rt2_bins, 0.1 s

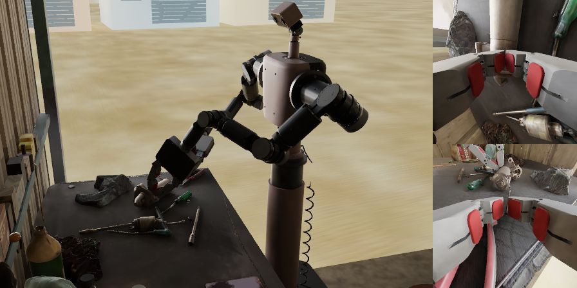R 439 -192 30, 57 74 -36, 79 -61 0, 9. L 576 16 54, 42 -40 -82, -59 56 -58, 11. Base. Camera 752 1659 856, -24 -91 -34, -97 26 0

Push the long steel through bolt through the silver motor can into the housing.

0 130 129 130 127 127 126 235 128 128 128 128 128 128 229 128 128 128
